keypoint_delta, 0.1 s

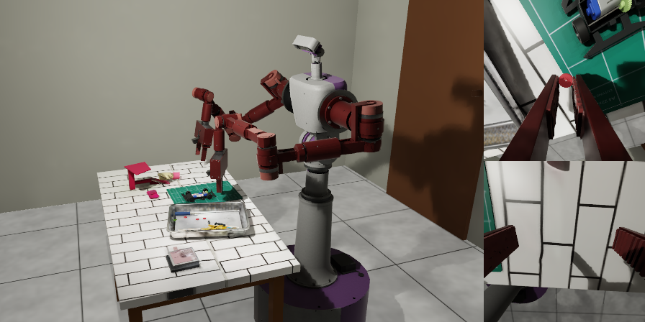R -205 749 2132, -16 98 -6, -34 0 94, 91. L -96 784 1798, 0 100 -1, 15 1 99, 12. Camera 847, 0 34 94, 100 0 0

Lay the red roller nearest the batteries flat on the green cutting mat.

R500500500501500496498500504 L500500505501500497501500506
